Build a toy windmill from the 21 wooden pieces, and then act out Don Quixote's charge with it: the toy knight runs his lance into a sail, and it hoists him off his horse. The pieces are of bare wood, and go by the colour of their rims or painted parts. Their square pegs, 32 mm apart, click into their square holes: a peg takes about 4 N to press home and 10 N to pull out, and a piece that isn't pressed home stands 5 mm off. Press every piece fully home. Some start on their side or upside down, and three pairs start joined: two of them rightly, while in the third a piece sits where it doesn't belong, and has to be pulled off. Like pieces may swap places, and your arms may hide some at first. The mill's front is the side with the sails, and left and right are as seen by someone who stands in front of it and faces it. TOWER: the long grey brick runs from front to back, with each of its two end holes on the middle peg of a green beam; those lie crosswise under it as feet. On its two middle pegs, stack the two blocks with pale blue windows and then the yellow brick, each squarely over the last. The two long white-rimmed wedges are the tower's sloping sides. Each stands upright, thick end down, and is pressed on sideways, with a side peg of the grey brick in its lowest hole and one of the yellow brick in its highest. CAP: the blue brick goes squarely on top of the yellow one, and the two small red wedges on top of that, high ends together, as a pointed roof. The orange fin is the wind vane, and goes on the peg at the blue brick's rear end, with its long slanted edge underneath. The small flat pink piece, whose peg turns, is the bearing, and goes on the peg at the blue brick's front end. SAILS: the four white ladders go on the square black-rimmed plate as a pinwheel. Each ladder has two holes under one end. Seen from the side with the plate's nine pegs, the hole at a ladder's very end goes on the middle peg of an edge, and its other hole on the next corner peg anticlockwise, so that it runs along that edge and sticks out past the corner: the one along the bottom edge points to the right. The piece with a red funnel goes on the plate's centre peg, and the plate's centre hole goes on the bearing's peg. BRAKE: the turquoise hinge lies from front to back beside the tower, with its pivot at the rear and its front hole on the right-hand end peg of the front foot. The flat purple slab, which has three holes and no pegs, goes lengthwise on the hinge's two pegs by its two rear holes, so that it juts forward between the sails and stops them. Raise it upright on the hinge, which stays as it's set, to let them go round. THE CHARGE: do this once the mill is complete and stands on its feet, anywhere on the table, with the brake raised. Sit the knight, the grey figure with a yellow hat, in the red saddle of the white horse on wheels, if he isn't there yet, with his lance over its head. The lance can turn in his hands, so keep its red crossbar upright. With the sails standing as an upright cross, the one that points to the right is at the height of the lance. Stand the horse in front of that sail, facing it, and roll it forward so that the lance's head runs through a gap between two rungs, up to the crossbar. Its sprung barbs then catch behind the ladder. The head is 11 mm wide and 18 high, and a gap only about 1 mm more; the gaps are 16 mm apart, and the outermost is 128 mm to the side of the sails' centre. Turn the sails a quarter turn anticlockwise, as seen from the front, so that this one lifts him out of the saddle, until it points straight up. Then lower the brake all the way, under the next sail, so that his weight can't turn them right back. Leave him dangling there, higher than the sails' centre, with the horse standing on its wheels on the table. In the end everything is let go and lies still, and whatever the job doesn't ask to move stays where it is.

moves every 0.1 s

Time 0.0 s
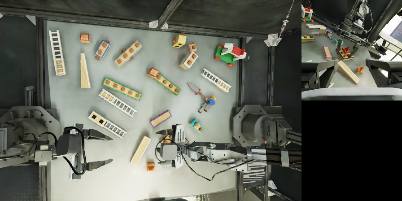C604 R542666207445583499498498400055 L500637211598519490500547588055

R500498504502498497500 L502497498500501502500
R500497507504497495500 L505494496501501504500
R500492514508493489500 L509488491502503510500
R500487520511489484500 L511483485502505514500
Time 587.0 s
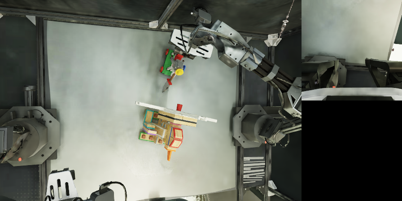C604 R563660293499600498405500530022 L468632191501600496490504599053

R503499499
R503499500
R502500500
hold
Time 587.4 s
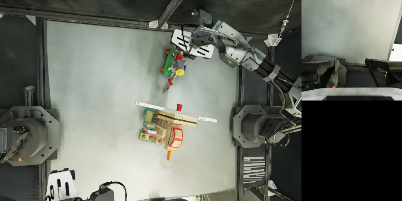C604 R564660293499600498405500531022 L468632191501600496490504599053

hold
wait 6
R500499500500500500518
R500500499500500499518
R500500500500500500515
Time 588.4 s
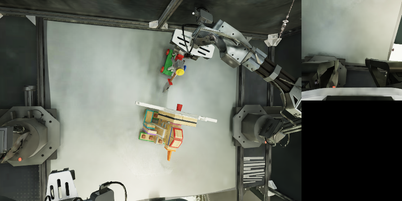C604 R564659293499600498405500531038 L468632191501600496490504599053

R500502500
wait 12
R501502500
hold
hold
R500498500 L500493500501499500500
R500495500 L499485500501498500500
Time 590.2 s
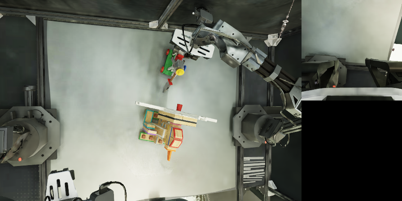C604 R564659293499600498405500531038 L468631192501600497490504599053

R500487500 L505469498506493499500
R499480501 L512458496510489499500
R498471502 L527453491515481497500
R498465502 L541453488519475494500
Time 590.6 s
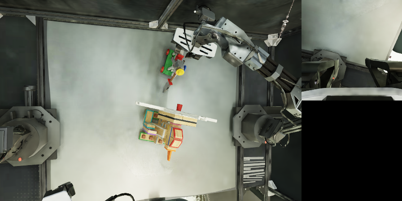C604 R564655293501600496405502531038 L474617190501599510471490595053

R499465502 L557468485521470489500
R498466501 L566481484521468486500
R499473501 L573497489519469483500
R498477501 L575506495518470481500
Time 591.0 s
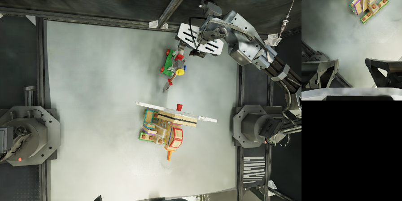C604 R564648293501600496405502531038 L494612185505594534439476576053

R498483501 L575513507516472480500
R498486501 L574516516514474480500
R498489501 L572518529512478480500
R498490501 L568519537511480481500
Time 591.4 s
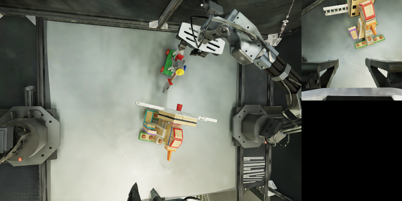C604 R564646293501600496405502531038 L522622190511583555413482545053

R498489501 L562519546510483482500
R497490501 L558518552510484483500
R498492501 L549514552508487485500
R499495500 L541511550507490487500
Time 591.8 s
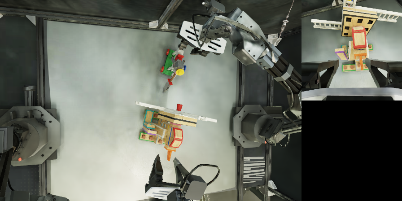C604 R564644293499600498405500531038 L540630204513575565404492528053

R500498499 L529503538505493490500
L519499527503495493500
L510493514502498495500
L505491507501499496500
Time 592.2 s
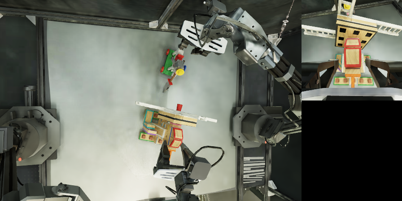C604 R564643294499600498405499531038 L547635215513571569402497522053

L502489502500500496500
L502490503500500497500
L501489502500500497500
L501489502500499497500
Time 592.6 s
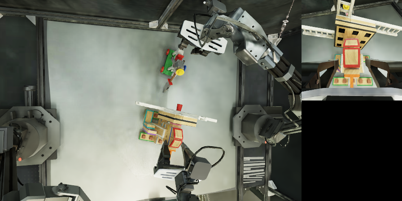C604 R564643294499600498405499531038 L548635215514571569403497522053

L500490501
L500490502
L500493501
L500495500
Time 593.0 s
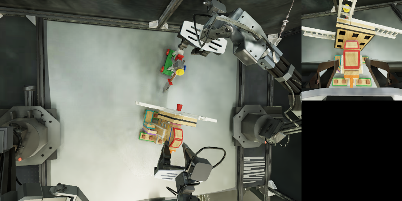C604 R564644293499600498405500531038 L548633215515571569402499522053

L500497501
hold
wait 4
L501501502
L501503503
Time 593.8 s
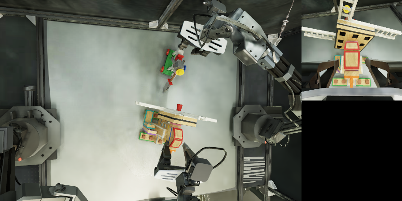C604 R564644293499600498405500531038 L548632215515571569402500521053

L502507507
L502511510
L501515514
L501517515
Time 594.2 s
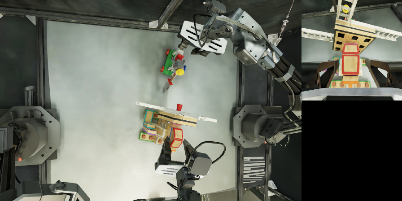C604 R564644293499600498405500531038 L549635219516571569402501521053

L501517514
L501516513
L500515510
L500513509
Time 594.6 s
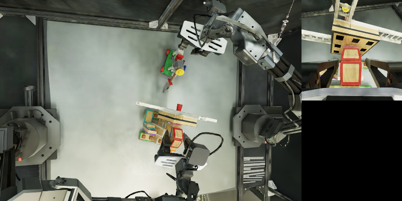C604 R564644293499600498405500531038 L550638222516571569402502521053

L500512506
L499511504
L498510503
L498510502
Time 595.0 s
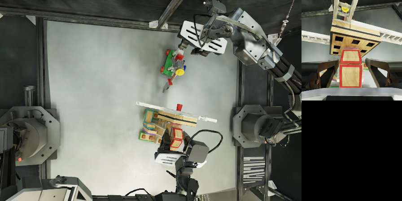C604 R564644293499600498405500531038 L551639224516571569402502521053

L498509501
L498508501
L498508501
L498507501
L499506501
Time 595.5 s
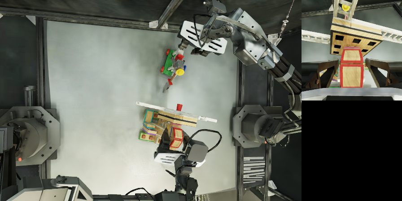C604 R564644293499600498405500531038 L550640224515571569402501521053

L499504501
L500502500
hold
hold
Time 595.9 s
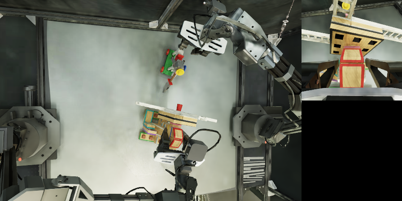C604 R564644293499600498405500531038 L550641224515571569402500521053

L500500500501500500460
L500500500501500500460
L500500500500501500460
L500500499500501500470
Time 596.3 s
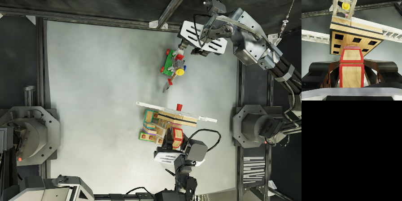C604 R564644293499600498405500531038 L550641224515570570402500521031

L500500499500500500470
L500500499500500500470
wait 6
L500500500
L500499501
L501497500
L501496500
L505495500
L508493499500501500490
L513494498
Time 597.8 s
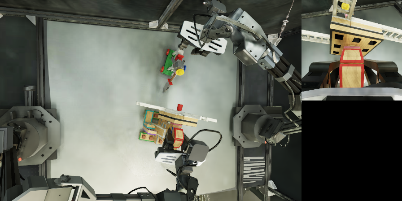C604 R564644293499600498405500531038 L551641224514570570402498521031

L517493498499502498490
L520494497499503498490
L521494497499503498490
L521494497500503497490
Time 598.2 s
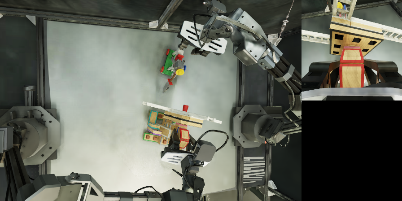C604 R564644293499600498405500531038 L556641223515571569403498524031

L520494497500502498490
L520494497500502498490
L519495497500502498490
L518494498499502497490
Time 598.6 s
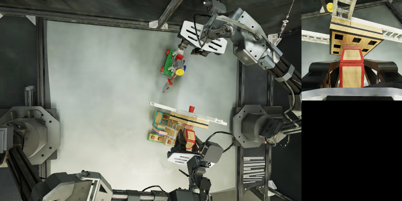C604 R564644293499600498405500531038 L561641222517570569403498525031

L518494498499502498490
L518494498499502498490
L517494499500502498490
L516494498500502497490
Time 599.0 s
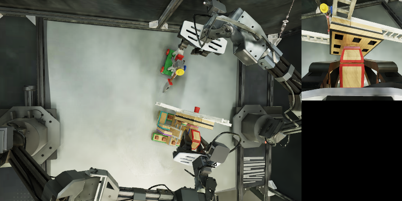C604 R564644293499600498405500531038 L566641222518571569404498527031

L516494499500502497490
L515495498499502498490
L515494498
L513495499
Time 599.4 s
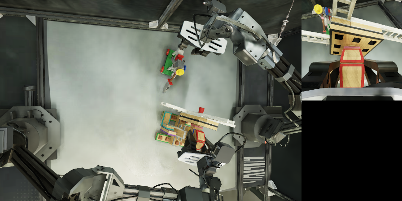C604 R564644293499600498405500531038 L570641221519571568404498529031

L511496498
L509497498500502497490
L507498499500502497490
L506500499
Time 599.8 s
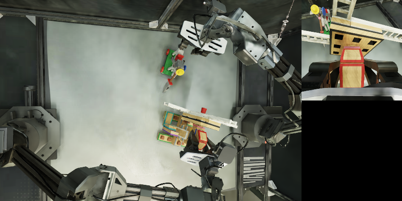C604 R564644293499600498405500531038 L572641221520570568405498530031

L504501499
L504501500
L504501500
L503501501
L503501500
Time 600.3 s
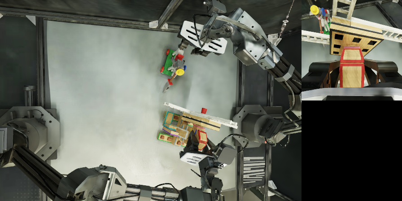C604 R564644293499600498405500531038 L572641221521570569405498530031

L504501501
L503501501
L503501501
L504501501
L504501501
L504501501
L504501501498500499519
L504502500498500499519
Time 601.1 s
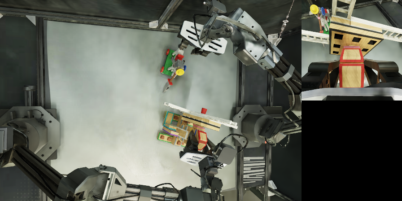C604 R564644293499600498405500531038 L572641221521570568405499530039

L503501501499500499517
L503498500
L502498501
L500497501
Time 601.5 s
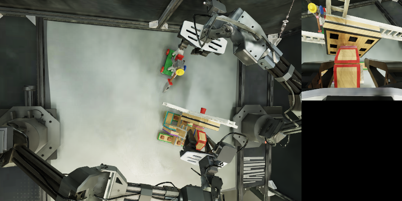C604 R564644293499600498405500531038 L573642221521570568405499530049

L500497500
L500497500
L500497500
L500497500
L500497499
L500497500
L500497500
L500497500
L500497500
L500497500
L500498500
L500498500
L500498499
hold
L500498499
L500498500
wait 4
R498495497 L500498499
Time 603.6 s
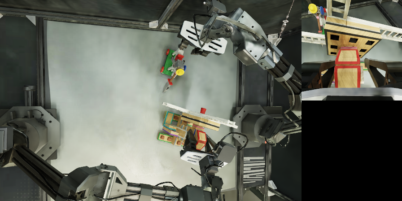C604 R564644293499600498405500531038 L573641221521570568405499530049

R497490494501500499500 L499497497
R492482483502501499515 L498493494
R486475473503500500515 L497491491
R484473464504499501509 L494484482
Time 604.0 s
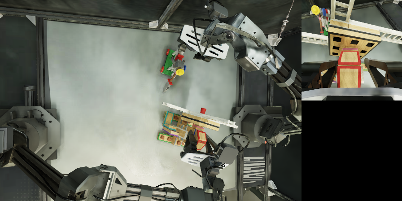C604 R562639288501600499405501532052 L572639220520570568404500528049

R485476462504499501500 L491480475499502501500
R490484469503499501500 L483470465497504501500
R494494476 L477464459496505502500
R498500488 L466458455494506503500
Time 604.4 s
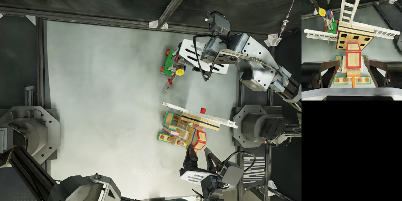C604 R558633278499600502405499531053 L566628210522573565405500531049

R499501495 L459454453493506503500
R500501498 L451453455491508504500
R499501498 L446457459491509506500
L441460464490510507500
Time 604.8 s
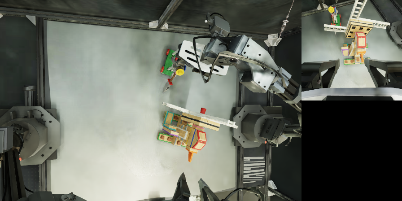C604 R558633277499600502405499532053 L549608195525580554408503539049

R499500498 L438462469489511508500
L434467474489512508500
L431471479489513509500
L427478484489515510500
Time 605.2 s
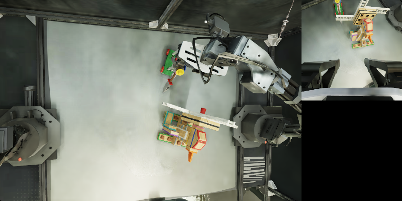C604 R558633277499600502405499531053 L525593187527588538414504551049

L425484488489516510500
L423494493489518511500
L422503497489519512500
L425518500490520513500
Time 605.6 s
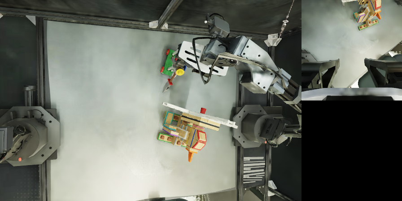C604 R558633277499600502405499531053 L497587187525595518425507566049

L427530502490521514500
L437549501491520515500
L446561501492519515500
L462576499494515514500
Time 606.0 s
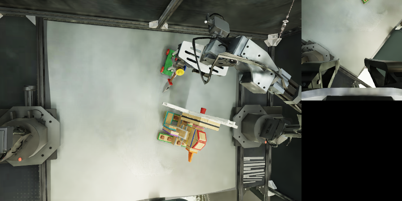C604 R558633277499600502405499531053 L476596189518598502440510580049

L473584499496512514500
L485582500498508513500
L492576501500505512500
L497560501501502510500
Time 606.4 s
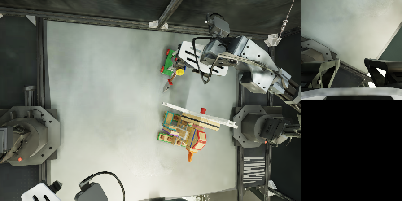C604 R558633277499600502405499531053 L469622190508600494449509585049

L499546501502501508500
L499530500502501507500
L499519499502501506500
L499514499502500506500
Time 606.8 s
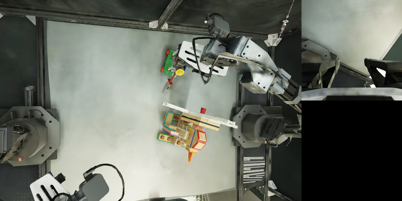C604 R558633277499600502405499531053 L469628190506600494449509586049

L499513498502500506500
L499513498502500506500
L499513498502500505500
L500510499502500504500
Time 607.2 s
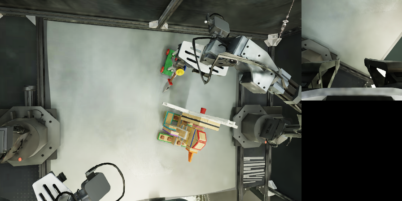C604 R558633277499600502405499531053 L468631190503600495449506586049

L500505500
L499503500
hold
hold
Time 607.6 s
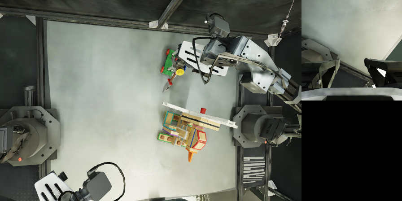C604 R558633277499600502405499531053 L468632190501600496449505586049

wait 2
R500503500
R500505500
R501511500
R500514501
R500517501
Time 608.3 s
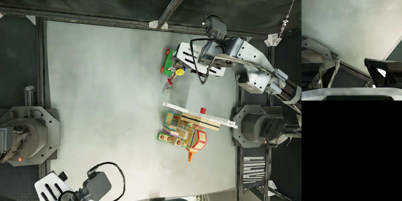C604 R558637277499600502405499531053 L468632190501600496449504586049

R500519501
R501520502
R501519501
R502518502
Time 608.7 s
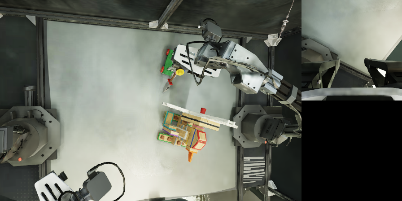C604 R558642277499600503405498531053 L468632190501600496449504586049

R501516502
R502513502
R502512502
R502510502
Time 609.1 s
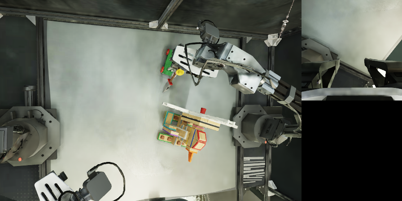C604 R558644277498600503405497531053 L468632190501600496449504586049

R502508502
R502507502
R502507502
R502507502
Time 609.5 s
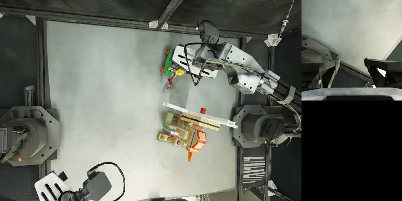C604 R558644277499600503405498531053 L468632190501600496449504586049

R502507501
R501504501
R501502501
R501501502
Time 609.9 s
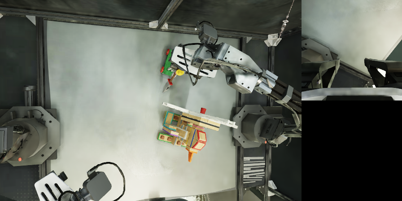C604 R558646277499600502405499531053 L468632190501600496449504586049

hold
hold
R501500501501501500460
R500500501501501500460
R500499500501500500460
